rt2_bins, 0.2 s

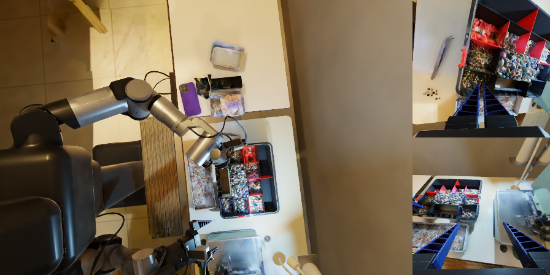R 438 -231 162, 80 10 -59, 11 -99 -1, 103. L 512 61 77, 29 -20 -94, 24 -93 28, 10. Camera 446 110 1039, 0 5 -100, 99 -10 0

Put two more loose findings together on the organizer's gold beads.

0 128 128 128 128 128 128 0 130 127 121 128 128 128 236
